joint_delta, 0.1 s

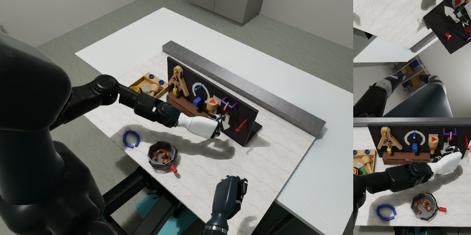R joints 13 -81 -6 -41 -79 4 6, 380 -352 255, 89 -8 -46, 34 78 52, 22, tips -6 71 200, 0 112 197, -12 80 139, -35 88 135, -57 99 133. L joints -84 12 -89 26 91 -5 1, 582 -130 152, 86 -2 -51, -1 -100 2, 17, tips -15 88 186, -7 159 172, 5 111 123, 28 117 119, 51 127 115. Camera 28 -422 942, 47 43 -77, 67 -74 0

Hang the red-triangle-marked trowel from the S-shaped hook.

R495498499500504500502503t500500500i500500500r500500500 L495491500533501500525483t500500500i500501500
